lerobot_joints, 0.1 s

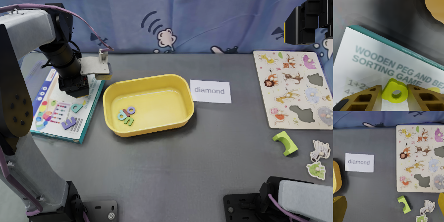R joints -12 76 97 -83 -6 -10, 273 -272 310, 47 0 -88, -1 -100 0, 94. L joints 3 108 73 -55 3 79, 339 237 46, 1 -6 -100, -97 -24 0, 25. Camera -25 33 625, 44 -5 -90, -5 -100 3
{"right_j1.pos": -12.2, "right_j2.pos": 76.5, "right_j3.pos": 96.6, "right_j4.pos": -82.9, "right_j5.pos": -5.5, "right_j6.pos": -10.1, "right_grip.pos": 100, "left_j1.pos": 2.8, "left_j2.pos": 108.0, "left_j3.pos": 73.2, "left_j4.pos": -54.6, "left_j5.pos": 3.3, "left_j6.pos": 79.1, "left_grip.pos": 27}

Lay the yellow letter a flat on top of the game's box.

{"right_j1.pos": -12.2, "right_j2.pos": 76.5, "right_j3.pos": 96.6, "right_j4.pos": -82.9, "right_j5.pos": -5.5, "right_j6.pos": -10.1, "right_grip.pos": 100, "left_j1.pos": 2.9, "left_j2.pos": 107.3, "left_j3.pos": 73.5, "left_j4.pos": -55.5, "left_j5.pos": 3.4, "left_j6.pos": 79.3, "left_grip.pos": 17}
